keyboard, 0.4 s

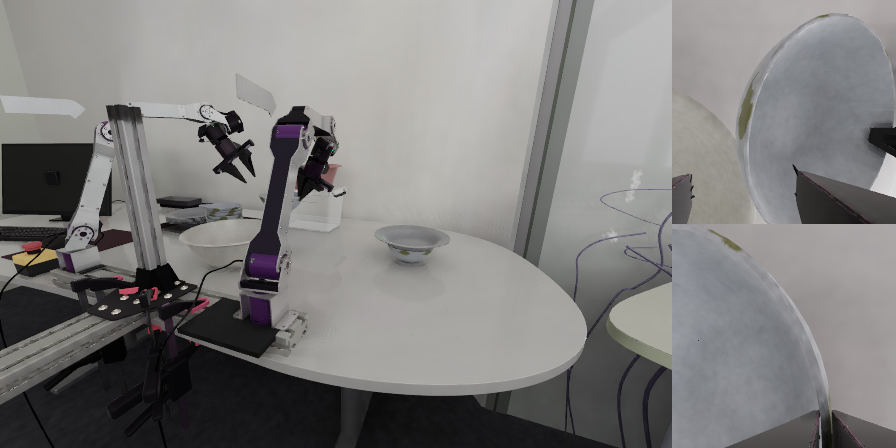R -115 154 883, -44 88 17, 82 47 -33, 5. L -294 92 927, 58 81 -4, 81 -58 -6, 36. Camera 348, 0 27 96, 100 0 0

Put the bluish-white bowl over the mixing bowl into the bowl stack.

R> x5 L> d11 r1 s3 e2 j1
